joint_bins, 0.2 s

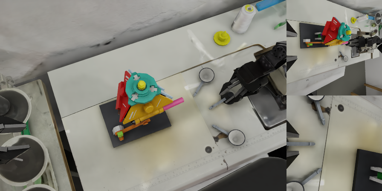R joints -32 -79 67 -98 -18 -11 52, 302 -311 33, -7 57 -82, 99 15 2, 24. L joints 47 88 59 -130 51 28 -70, 318 222 335, -6 -70 -71, -100 9 0, 34. Camera 148 47 799, 32 -14 -94, -39 -92 0

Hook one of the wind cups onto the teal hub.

129 130 129 130 129 128 127 57 128 128 128 128 128 128 128 85
